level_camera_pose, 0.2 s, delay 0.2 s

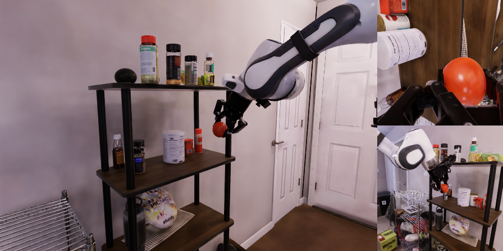R 117 128 770, -39 81 44, 54 59 -60, 51. Camera 308, 0 14 99, 100 1 0
R529532443461581544554559440051

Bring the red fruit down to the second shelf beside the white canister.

R526546446460581544553559440011
